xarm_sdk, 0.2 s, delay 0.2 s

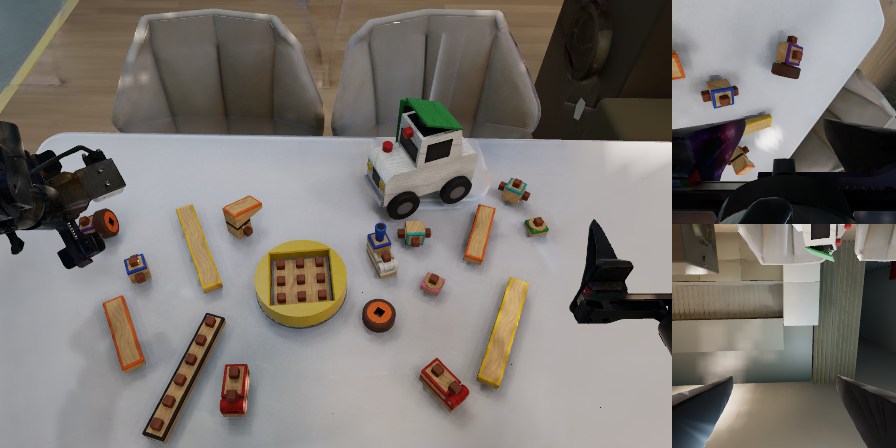R 248 -273 361, 99 -10 -8, 10 99 2, 84. L 533 345 148, 62 -7 -78, 73 41 55, 80. Camera 5 27 702, 64 -7 -76, -11 -99 0
right.set_servo_cartesian([248.1, -273.1, 361.0, 167.8, 85.5, 162.2])
right.set_gripper_position(850)
left.set_servo_cartesian([532.8, 345.4, 148.4, 145.0, 17.6, 107.4])
left.set_gripper_position(812)

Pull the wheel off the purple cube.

left.set_servo_cartesian([566.6, 356.6, 104.2, 149.6, 7.1, 102.7])
left.set_gripper_position(806)
